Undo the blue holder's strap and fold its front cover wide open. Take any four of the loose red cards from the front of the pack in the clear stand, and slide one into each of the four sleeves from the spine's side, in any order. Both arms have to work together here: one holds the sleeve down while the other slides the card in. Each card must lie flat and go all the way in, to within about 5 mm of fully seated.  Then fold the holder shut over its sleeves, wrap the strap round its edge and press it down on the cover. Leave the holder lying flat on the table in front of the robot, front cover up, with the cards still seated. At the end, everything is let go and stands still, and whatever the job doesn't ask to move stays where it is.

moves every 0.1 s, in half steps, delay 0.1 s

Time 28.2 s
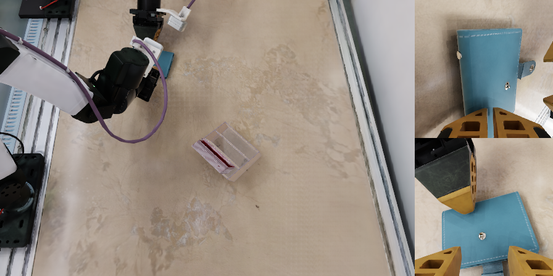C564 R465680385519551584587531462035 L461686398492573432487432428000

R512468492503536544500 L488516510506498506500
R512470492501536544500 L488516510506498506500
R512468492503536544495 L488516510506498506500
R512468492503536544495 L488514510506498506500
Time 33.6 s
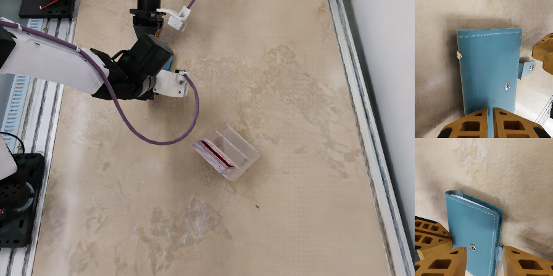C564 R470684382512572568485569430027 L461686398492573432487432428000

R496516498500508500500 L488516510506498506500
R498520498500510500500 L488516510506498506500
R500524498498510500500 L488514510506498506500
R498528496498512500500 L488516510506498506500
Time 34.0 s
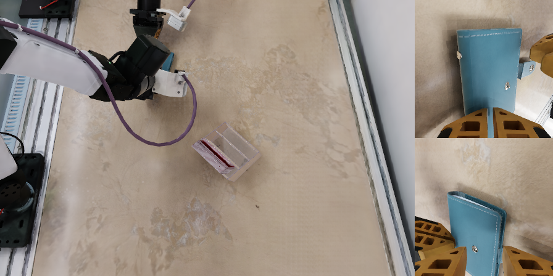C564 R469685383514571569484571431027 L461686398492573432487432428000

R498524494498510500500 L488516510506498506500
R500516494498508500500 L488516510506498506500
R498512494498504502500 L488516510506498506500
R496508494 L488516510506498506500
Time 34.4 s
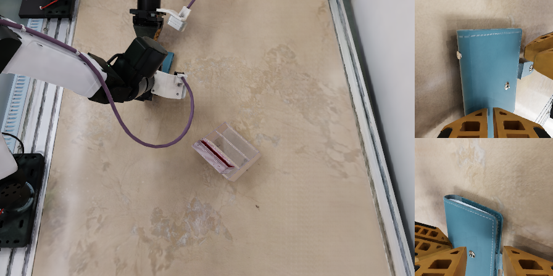C564 R470686383516570569482571432026 L461686398492573432487432428000

R496508494 L488516510506498506500
R496508494 L488516510506498506500
R496510494 L488516510506498506500
R496508494 L488516510506498506500
R496508494 L488516510506498506500
R496510494 L488516510506498506500
R496508494 L488516510506498506500
R496508494 L488516510506498506500
R496508494 L488516510506498506500
R496508494 L488516510506498506500
R496508494 L488516510506498506500
R496508494 L488516510506498506500
R496508496 L488516510506498506500
R496506498 L488516510506498506500
R496504498 L488516510506498506500
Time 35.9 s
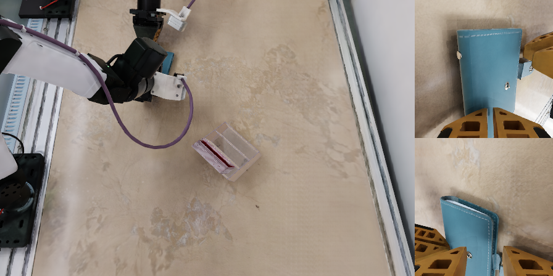C564 R470687382517571568481571432026 L461686398492573432487432428000

R496504500 L488516510506498506500
R496502500 L488514510506498506500
R496502500 L488514510506498506500
L488516510506498506500
R496502500 L488516510506498506500
R496502500 L488516510506498506500
L488516510506498506500
R496502500 L488516510506498506500
L488516510506498506500
L488516510506498506500
R506504508 L488516510506498506500
R514506516500500498500 L488516510506498506500
R514506520 L488516510506498506500
R514500524500500498500 L488516510506498506500
R510500524 L488516510506498506500
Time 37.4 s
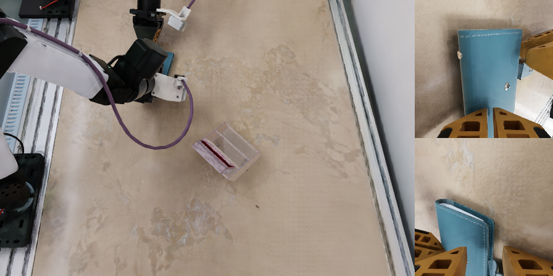C564 R470688383518571568481570431026 L462686398492573432487432428000

R508502524498500502500 L488516510506498506500
R508488522 L488516510506498506500
R506476520500500502500 L488516510506498506500
R506464520 L488516510506498506500
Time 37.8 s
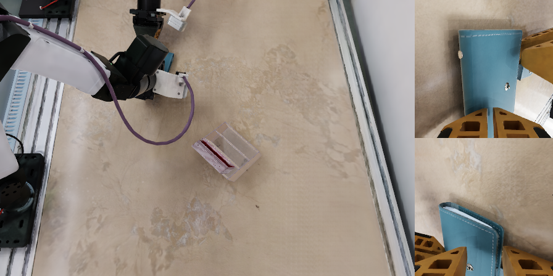C564 R471688384518572567481569431026 L461686398492573432487432428000

R508450522 L488516510506498506500
R506450522 L488516510506498506500
R508452522506498498500 L488516510506498506500
R508456518508496496500 L488516510506498506500
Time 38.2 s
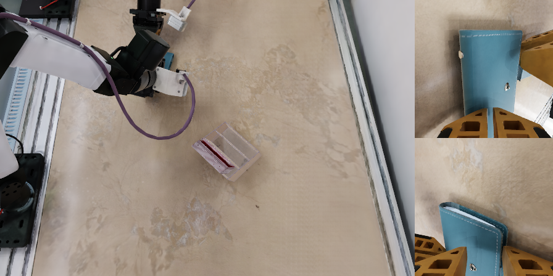C564 R471688385517574565479567429026 L461686398492573432487432428000

R508460518508496496500 L488516510506498506500
R508460518508496496500 L488514510506498506500
R508460518508496496500 L488516510506498506500
R508460518508496496500 L490514510506498506500
R508460518508496496500 L488516510506498506500
R508460518508496496500 L488514510506498506500
R508462516508496494500 L488514510506498506500
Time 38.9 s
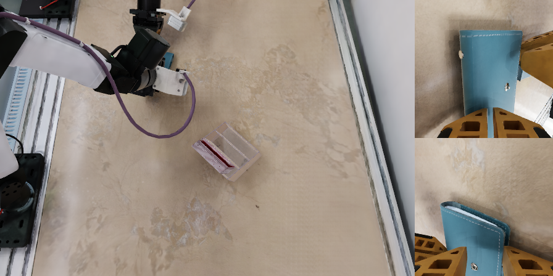C564 R470687385516574565479567429026 L461686398492573432487432428000

R508466514510496494500 L488516510506498506500
R508470514510496494500 L488516510506498506500
R508474514510498494500 L488514510506498506500
R508474514510498494500 L488516510506498506500
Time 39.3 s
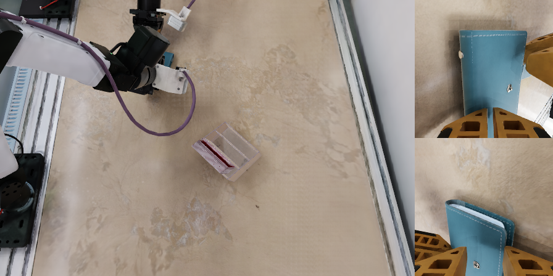C564 R470686385516575565478567429026 L461686398492573432487432428000

R508474514510496494500 L488516512506498506500
R508474514510496494500 L488514510506498506500
R508474514510496494500 L488514510506498506500
R508474514510498494500 L488514510506498506500
R508474514510498494500 L488514510506498506500
R508474514510496494500 L488516510506498506500
R508474514510496494500 L488516510506498506500
R508474514510496494500 L488514510506498506500
R508474514510498494500 L488514510506498506500
R508474514510498494500 L488514510506498506500
R508474514510496494500 L488516510506498506500
R508474514510496494500 L488516510506498506500
R508474514510496494500 L488514510506498506500
R508474514510496494500 L488514510506498506500
R508474514510498494500 L488514510506498506500
R508474514510498494500 L490496526506504506500
R508474514510496494500 L489476540504510504500
R510464518508498494500 L491460558504514504500
R514458522506500494500 L495446570502514504500
R514458522506502494500 L499438576502512500500
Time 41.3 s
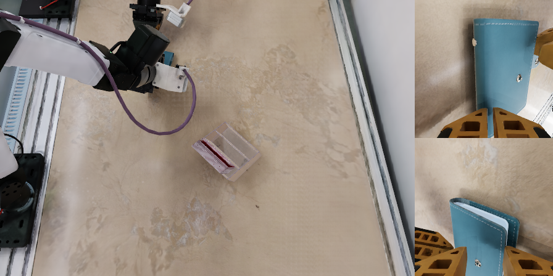C564 R470684387516573566479568429026 L461685403489574434486433427000

R512464518 L497436580502512498500
R508476508 L491444566502510498500
R510484512498502500500 L493442566500508498500
R512486518 L495440566498508498500
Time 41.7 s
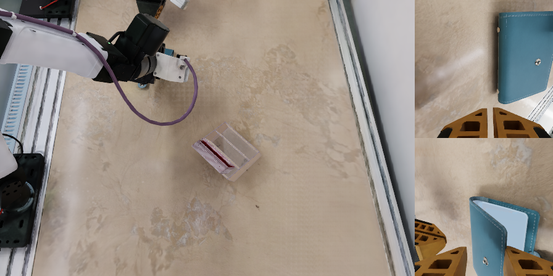C564 R471680390516572568481570431026 L461682415486576436486435426000

R516480526 L503440568498506498500
R515482528 L503444564496506498500
R515490530494506502500 L499452550496508500500
R517500532492506502500 L495460542496508502500
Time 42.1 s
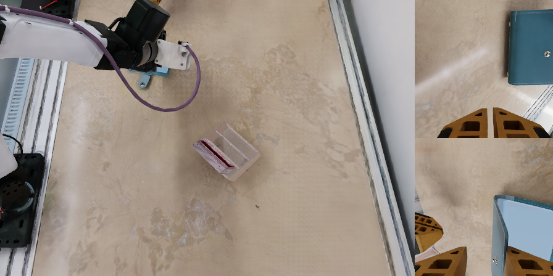C564 R472673395516570570483572432026 L464677426487576437484435425000

R517512536492506504500 L492468524496506504500
R519526534490508504500 L490470512496504504500
R521534532488508504500 L490472504
R523536532488508504500 L494472502
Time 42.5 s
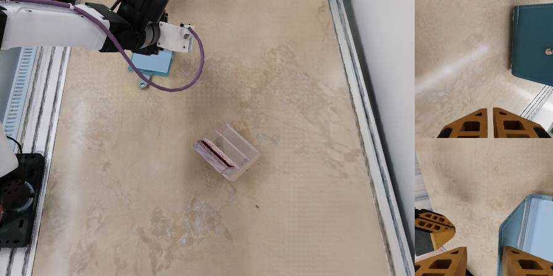C564 R473669403514569571483573433026 L463676430485576437483435426000

R529536539492508500500 L498474502
R533540541494510498500 L498474502
R531548537494510498500 L500474502
R531552535494510496500 L500474502
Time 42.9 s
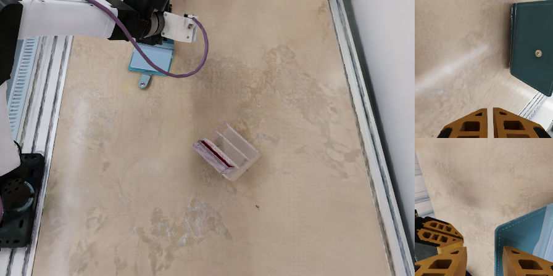C564 R475670411514569571483572433026 L463676430485576437482435426000

R531552531496508496500 L500474502
R531550531496508494500 L500474502
R522528506496506496500 L502478482502498498500
R510508484496504498500 L505488460508498494500
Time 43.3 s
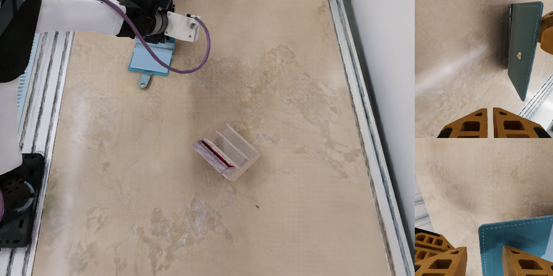C564 R475675415513571569482571432026 L463675430485576437482435426000

R505492460 L501500434518496492500
R501480444 L504506416524496488500
R495486422500504496500 L502514414530492485500
R500498410504504492500 L505520418534488483500
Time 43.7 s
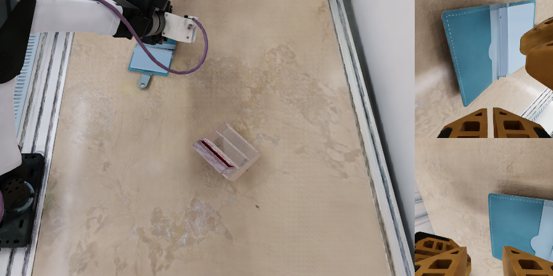C564 R474673412513571569481570431026 L462676420483581444479442422000

R503512422504502492500 L507518440530486485500
R501518428506500490500 L513516442530486483500
R499514434508496488500 L515518442530484481500
R497508434508496488500 L515518442528486481500
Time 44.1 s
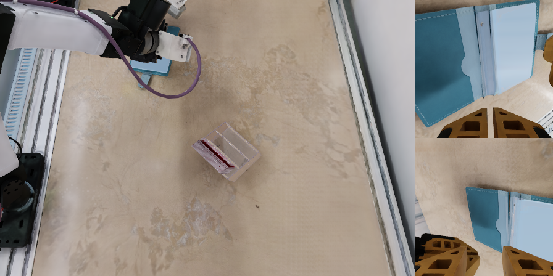C564 R471675399514572568479569431026 L460681409486590459477456413000

R503504440508498488494 L517510458518488484500
R505500452508496488494 L526504482508486488500
R503504458508496488500 L530498493502488488500
R503504462506496490500 L528494493500492488500
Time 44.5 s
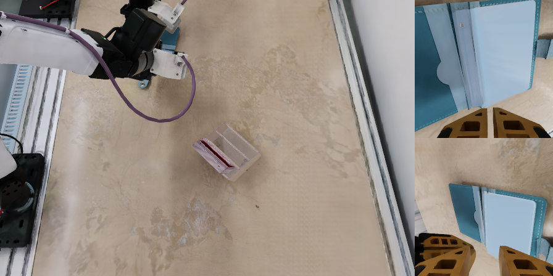C564 R469677389515571569479571432021 L458683403489594468477466409000

R503504468506498490500 L526492490498494490500
R505502472506498490500 L524492490498494490500
R506502476506498490500 L524492488498494490500
R508502480504498492500 L524492488496496490500
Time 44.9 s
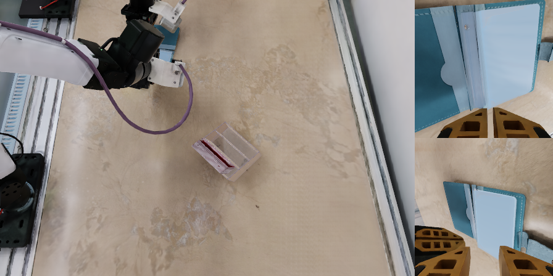C564 R468678385515570570480572433021 L458683404490594469478467408000

R508500486504498492500 L518490490496496492500
R508500488504498492500 L512490492496498494500
R508504488502500494500 L514490490496498494500
R508508488500502494500 L516490490494498492500
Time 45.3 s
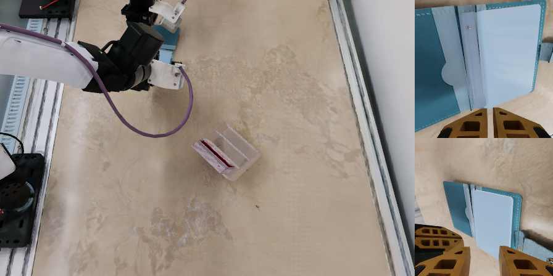C564 R468678385515569571481572434021 L458683404490595469478468408000

R508508488 L516490490496498492500
R508508488 L514490490496498492500
R508508488 L516490490494498492500
R508508488 L516490490494498492500
R510506488 L514490490496498492500
R510500492 L516490490496498492500
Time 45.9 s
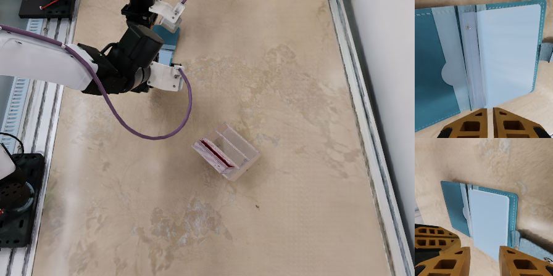C564 R468679384515569571481572434021 L458683404490595469478468408000

R508498496 L516490490494498492500
R506498498 L516490490494498492500
R504500498 L514490490496498492500
R504500496 L516490490496498492500
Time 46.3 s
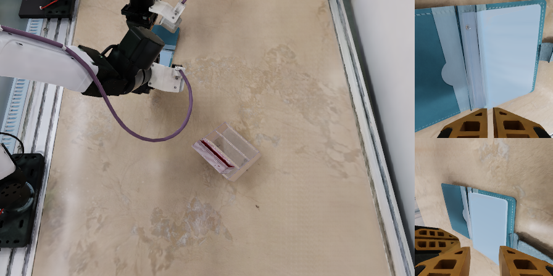C564 R469679383516569571481573434021 L458683404490595469478468408000

R504500496 L516490490494498492500
R504500496 L516490490494498492500
R504500496 L514490490496498492500
R504500496 L516490490494498492500
R504500498 L516490490494498492500
L516490490496498492500
L516490490496498492500
L516490490494498492500
L516490490494498492500
L516490490496498492500
L514490490496498492500
L516490490494498492500
L516490490494498492500
L516490490494498492500
L514490490496498492500
R504500506502496498500 L518508496496494492500
R508502512502494498500 L520526500496490494500
R508502512502494498500 L518526502496490494500
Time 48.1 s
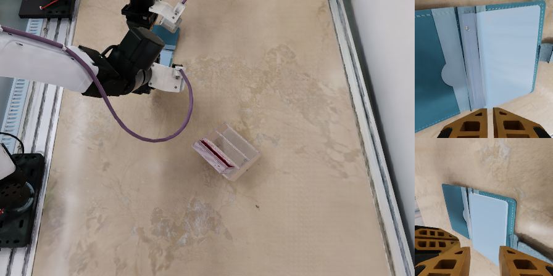C564 R469678383517568571483573434021 L459683403491594469478467408000

R512508514502494500500 L512538508498490498500
R514512516502492500500 L510538510500490498500
R514512516502494502500 L510532506500490498500
R512516520502492504500 L508528504498494496500
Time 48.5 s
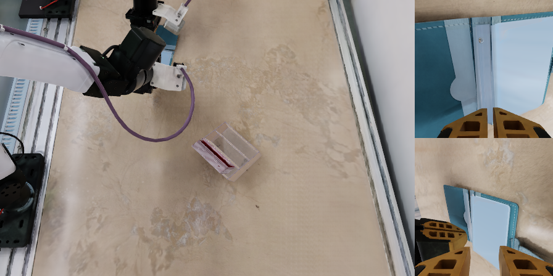C564 R470679384517568571485573434021 L460688404492594468481467408000

R508516522502490504500 L508526502
R508514522502492504500 L506522504
R504512518504492506500 L506518504
R502508516504494506500 L504512502
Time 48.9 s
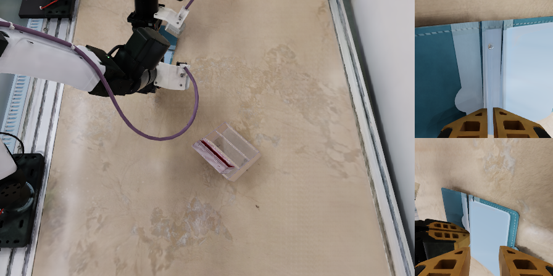C564 R472680385517568571487573433021 L461690405493594467481467408000

R500508512502494506500 L502516504
R498510510502496506500 L500522506
R496512508500498508500 L498526506500500500500
R496512508500498508500 L498526506
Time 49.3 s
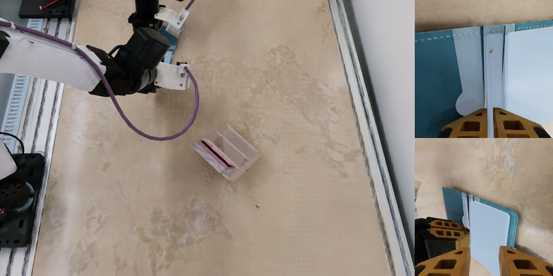C564 R472680385516568571487573433021 L461691404494594467481466408000

R496512508500498508500 L498524508
R496512508500498508500 L498524508
R496512508500498508500 L498520508
R496512508500498508500 L496518506502498500500
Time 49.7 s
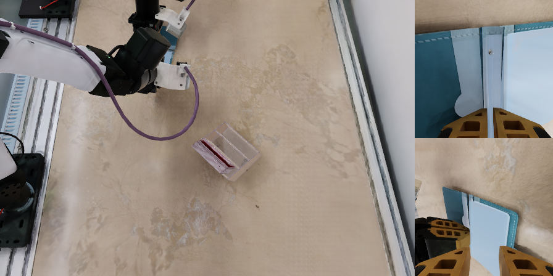C564 R472680385516568571487573433021 L461691404494594466481466408000

R496510508500498508500 L496518506
R496504506502498506500 L496518506
R496500502 L496518506
R496502500 L496518506
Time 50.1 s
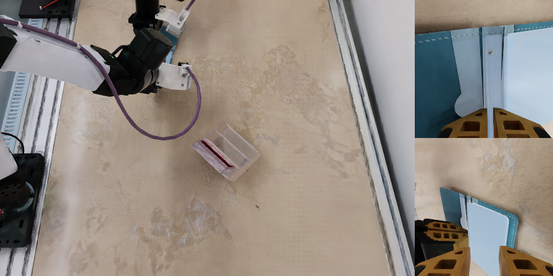C564 R472681386515568571487573433021 L461691404494594466481466408000

R496502500 L496518506
R496502500 L496518506
R496502500 L496518506
R496502500 L496518506
R496502500 L496516506
R496502500 L496518506
L496518506
L496518506
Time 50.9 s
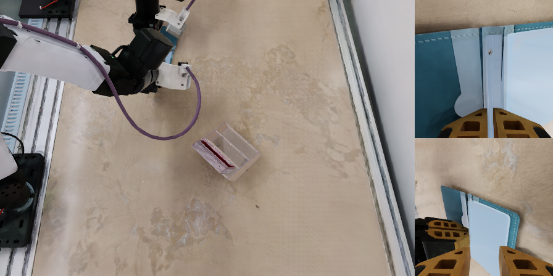C564 R471681386514568572486573433021 L461691404494594466481466408000

L496518506
L496516506
L496518506
L496518506
L496516506
L496518506
L496518506
L496500504
L496482502
L496474500
L500466498502496500500
L500468494504496500500
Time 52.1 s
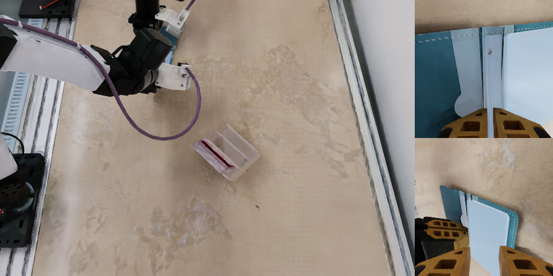C564 R471681386513568572486573433021 L461691404494594466481466408000

L500472492
L504482490
L504492488
L504496488
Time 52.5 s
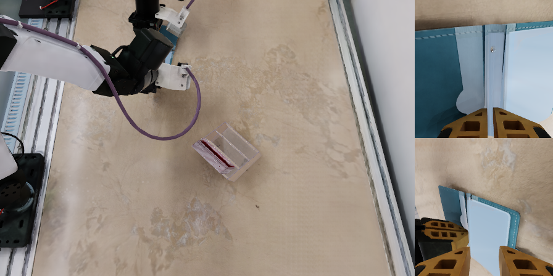C564 R471681386513568572486573433021 L461690405493594467483467407000

L504500488
L504506490
L504510492
L502514494500500496500
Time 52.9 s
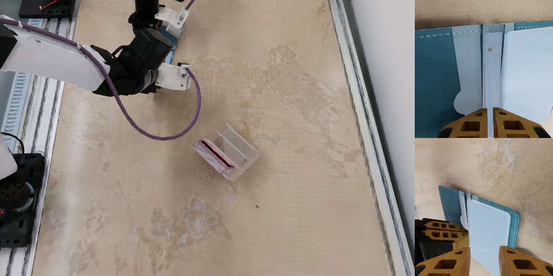C564 R471681386513568572486573433021 L461691404493594468484467407000

L500516496
L498514496
L498514496
L498510494
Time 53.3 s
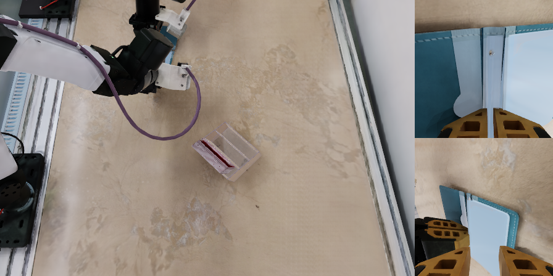C564 R471681386513568572486573433021 L461691404493594467484467407000

L498506494498502496500
L496506494
L498506494
L498506494
L498506494
L496506494
L496506494
L498506494
L498506494
L498484496
L498462498
L498454496
L500444494
L502450488
L504458486498500496500
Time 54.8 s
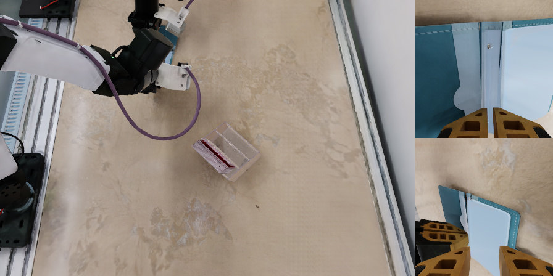C564 R471681386513568572486573433021 L461689404493594468484467407000

L500468488
L500470488
L500474488
L504474488498502494500
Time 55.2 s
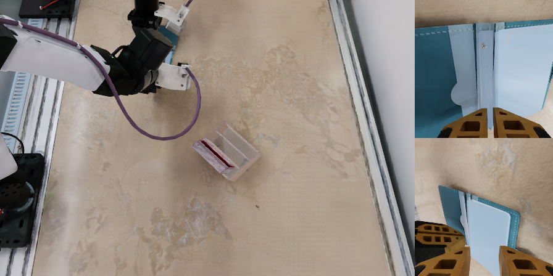C564 R471681386513568572486573433021 L461688404493594468484467407000

L504474488498502494500
L504474490498502494500
L504474490498500494500
L504474490498500494500
L504474490498500494500
L504474490498502494500
L504474490498502494500
L506476490498500494500
L506476492
L504478492
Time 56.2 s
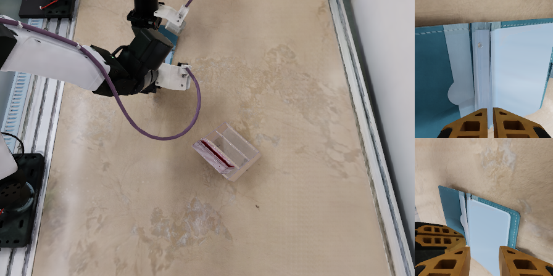C564 R471681386513568572486573433021 L461688403493594468483467407000

L504478492
L506478492
L506478494
L506478494
L506478494
L506478494
L506478494
L504480494
L502488496
hold
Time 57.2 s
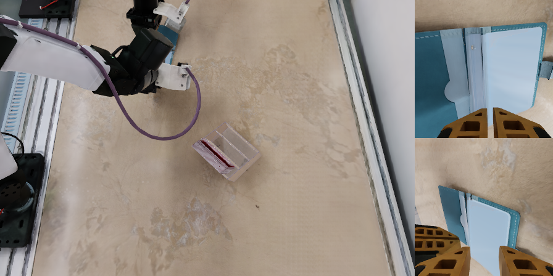C564 R471681386513568572486573433021 L462685402495594467482466408000

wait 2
L498514498
L498526496
L498528496
L498536498
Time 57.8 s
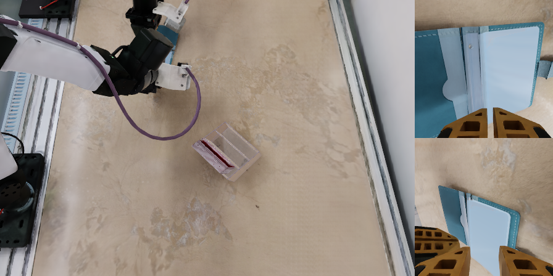C564 R471681386513568572486573433021 L461685402495594467482467407000

L498542500
L496544502
L492548504
L492548506
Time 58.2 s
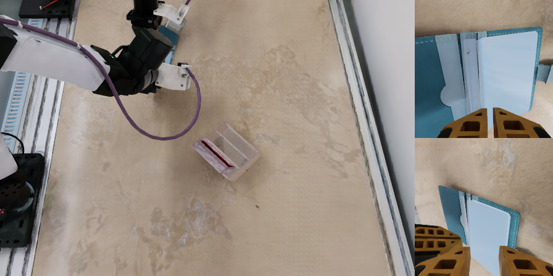C564 R471681386513568572486573433021 L462686401497594466482466408000

L492548506
L492548508
L492544508
L492538508
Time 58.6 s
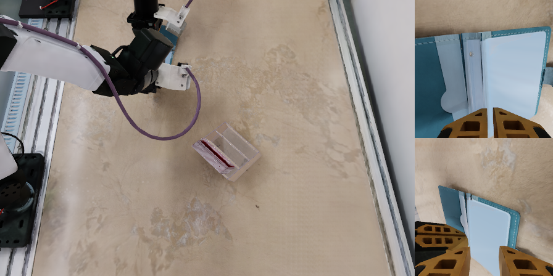C564 R471681386513568572486573433021 L462688402496594466482466408000

L492532506
L492528506
L492526506
L492528506
L492528506
L492528506
L492528506
L492528506
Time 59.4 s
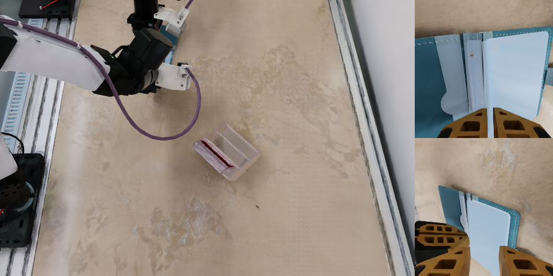C564 R471681386513568572486573433021 L462688402496594466482466408000

L492526506
L494520506
L494514504
L494512504
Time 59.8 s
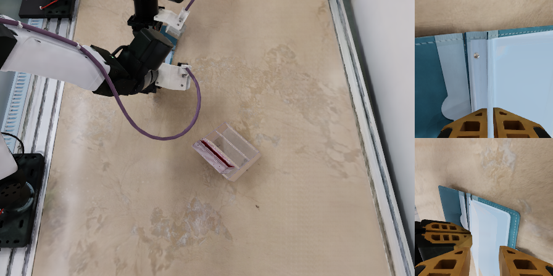C564 R471681386513568572486573433021 L462690402496594467482466408000

L494512504
L494512504
L494512504
L494512504
R506500514 L494512504
R511500528498502500500 L494512504
R515500538 L494512504
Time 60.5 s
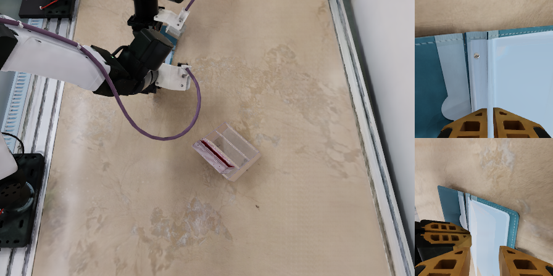C564 R471682386513569571485573433021 L462690402496594466482466408000

R515492546 L494512504
R509482536 L494512504
R508476526498506496500 L494512504
R507470530500504494500 L494512504
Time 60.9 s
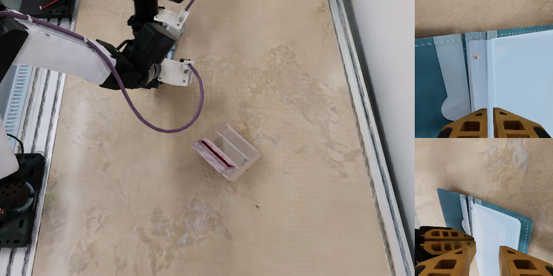C564 R472683390511570571483572432021 L462690402496594467482466408000

R505466534502502494500 L494510504
R507470536504502492500 L494502508500502504500
R507476540504500492500 L496490514
R509472546506498492500 L487476534496502506500
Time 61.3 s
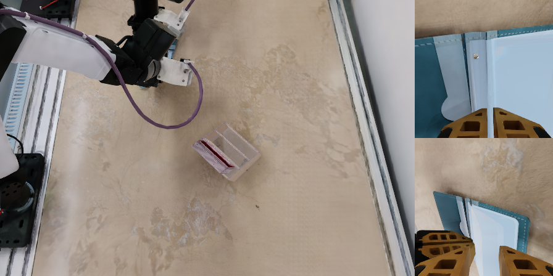C564 R472683390512572568480569430021 L462690402496594467482466408000

R509468552506498490500 L479462552490502508500
R509470552506498492500 L463452567476502510500
R511476542504500494500 L451438567462504509500
R515482530502502496500 L455440543462508507500
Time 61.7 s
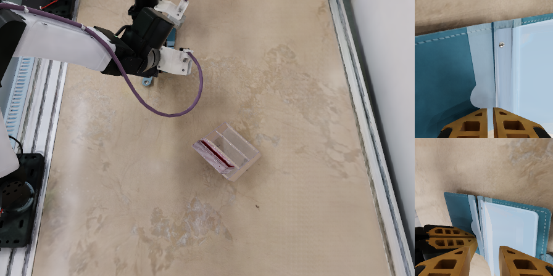C564 R472680396512571570483571431021 L460689411494593464486463408000

R515484530 L471448531460510507500
R511484532 L483454528456512507500
R511486538 L497456536454508507500
R511490540 L505460534454508505500
